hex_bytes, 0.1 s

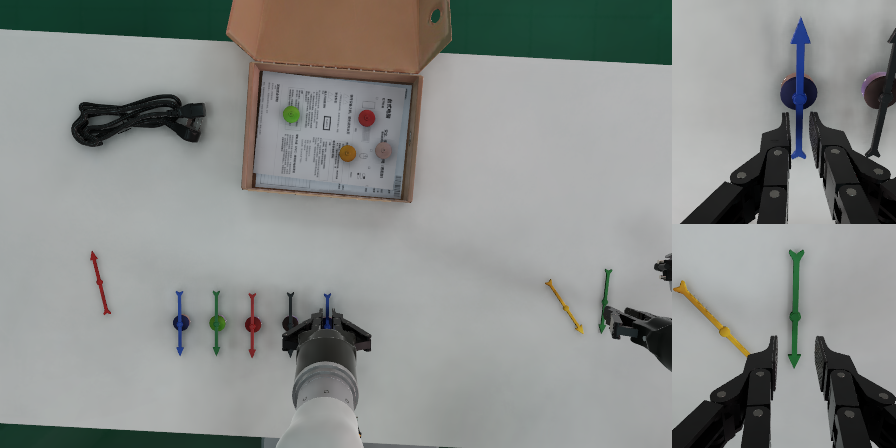R 405 787 -190, 0 100 0, 100 0 -8, 25. L -16 808 -198, -1 99 10, -100 -1 1, 14. Camera 835, 0 100 -7, 100 0 0

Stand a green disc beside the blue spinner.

800800800800800800C137E97FF7BE7F88047B2C1E
